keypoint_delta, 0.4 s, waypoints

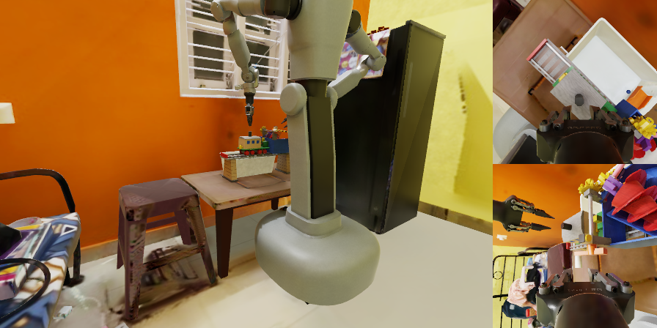R 228 109 1411, -82 53 -19, 48 83 27, 30. L 23 112 1453, 3 100 -3, 25 2 97, 34. Camera 450, 0 25 97, 100 -1 0

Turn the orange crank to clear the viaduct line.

done
